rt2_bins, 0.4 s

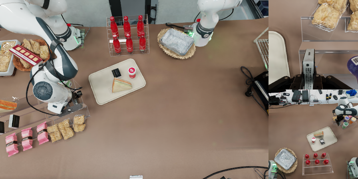R 521 151 132, -24 -10 -97, 39 -92 0, 17. Camera 818 540 949, -38 -3 -92, 4 100 -4

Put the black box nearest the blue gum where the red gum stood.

0 128 128 124 128 128 128 197
